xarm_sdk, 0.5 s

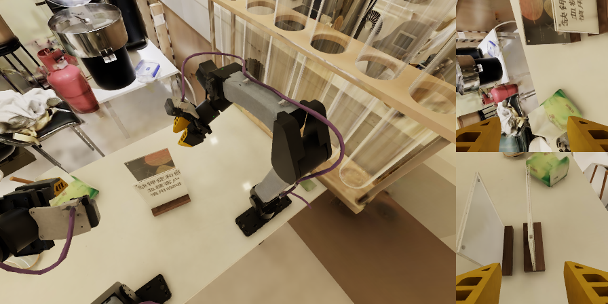R 271 -102 228, 17 82 -54, 98 -22 -3, 44. L 180 169 323, 59 -44 -68, -64 27 -72, 45. Camera -123 4 705, 46 -33 -83, -58 -81 0
right.set_servo_cartesian([270.8, -101.9, 228.5, -177.1, -57.2, 75.1])
right.set_gripper_position(403)
left.set_servo_cartesian([179.8, 169.0, 322.6, -133.2, -6.9, -120.1])
left.set_gripper_position(413)

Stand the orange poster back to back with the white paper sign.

right.set_servo_cartesian([268.9, -99.4, 241.1, -178.8, -59.7, 77.8])
right.set_gripper_position(411)
left.set_servo_cartesian([179.8, 169.0, 322.8, -133.1, -6.9, -120.2])
left.set_gripper_position(409)
